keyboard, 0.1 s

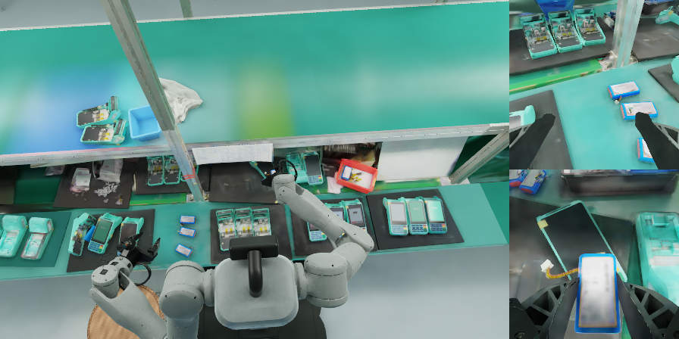R 72 1233 647, -9 78 62, 99 0 14, 37. L -443 1196 355, 24 58 78, 96 -2 -29, 82. Camera 1327, -2 88 48, 100 2 0

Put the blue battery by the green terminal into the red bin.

R> d18 r12 w1 x15
